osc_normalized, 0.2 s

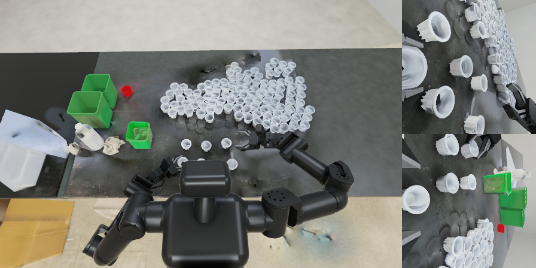R 430 -184 112, 24 87 -42, 96 -27 0, 81. L 325 113 64, 58 -70 -42, -80 -60 -11, 54. Camera -91 0 1195, 46 1 -89, 0 -100 -2

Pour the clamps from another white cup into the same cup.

[0.000, 0.000, 0.000, 0.000, 0.000, 0.000, -0.55, 0.006, -0.015, 0.061, 0.137, -0.164, -0.101, 0.18]
